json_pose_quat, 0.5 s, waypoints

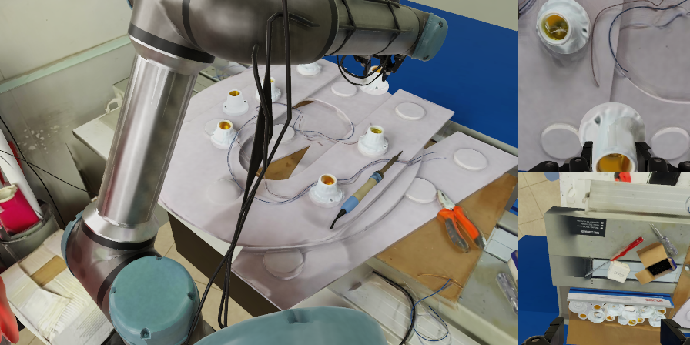R 376 -332 476, 50 -1 -87, -2 100 -3, 88. L 776 353 229, 34 3 -94, -7 100 0, 43. Camera -121 -10 768, 55 46 -70, 64 -77 0
{"right": {"position": [0.376, -0.332, 0.476], "rotation": [0.259, -0.014, 0.966, -0.011], "gripper": 0.088}, "left": {"position": [0.776, 0.353, 0.229], "rotation": [0.175, -0.036, 0.984, 0.008], "gripper": 0.043}}

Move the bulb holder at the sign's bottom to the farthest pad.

{"left": {"position": [0.877, 0.273, 0.166], "rotation": [0.174, -0.002, 0.985, 0.001], "gripper": 0.025}}
